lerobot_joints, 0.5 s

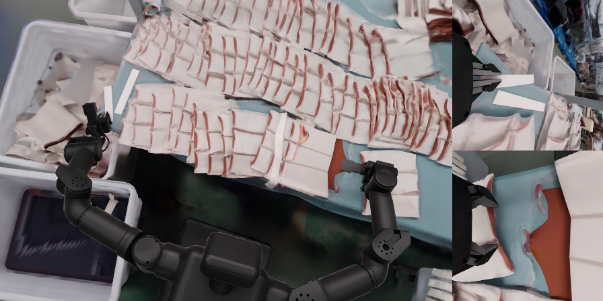R joints -78 -52 100 -61 3 11 66, 521 -479 32, 1 -17 -98, 100 2 1, 81. L joints 102 100 59 -64 112 0 2, 442 707 21, 65 29 -70, 41 -91 0, 9. Camera 151 39 1454, 21 6 -98, 31 -95 0
{"right_j1.pos": -78.4, "right_j2.pos": -52.1, "right_j3.pos": 99.6, "right_j4.pos": -60.7, "right_j5.pos": 3.2, "right_j6.pos": 10.8, "right_j7.pos": 66.2, "right_grip.pos": 76, "left_j1.pos": 102.5, "left_j2.pos": 100.4, "left_j3.pos": 59.0, "left_j4.pos": -64.3, "left_j5.pos": 112.0, "left_j6.pos": 0.4, "left_j7.pos": 1.6, "left_grip.pos": 8}

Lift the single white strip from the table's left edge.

{"right_j1.pos": -78.2, "right_j2.pos": -50.9, "right_j3.pos": 100.3, "right_j4.pos": -57.6, "right_j5.pos": 3.8, "right_j6.pos": 10.7, "right_j7.pos": 66.5, "right_grip.pos": 75, "left_j1.pos": 102.5, "left_j2.pos": 100.4, "left_j3.pos": 59.0, "left_j4.pos": -64.3, "left_j5.pos": 112.0, "left_j6.pos": 0.5, "left_j7.pos": 1.6, "left_grip.pos": 0}
